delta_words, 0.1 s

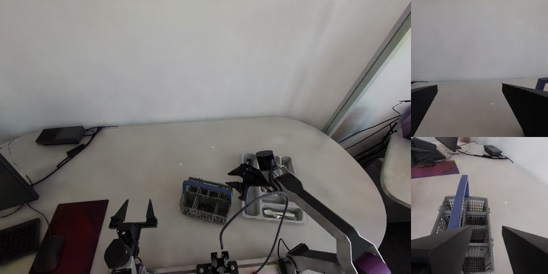R 87 669 360, -75 59 32, 30 -12 94, 40. L -269 683 271, -3 -3 100, 100 2 3, 87. Camera 906, -1 75 66, 100 2 0

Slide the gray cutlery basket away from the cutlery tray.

R left 20 up 6 near 11 tipnear 2 ccw 2 tipleft 5 open 1
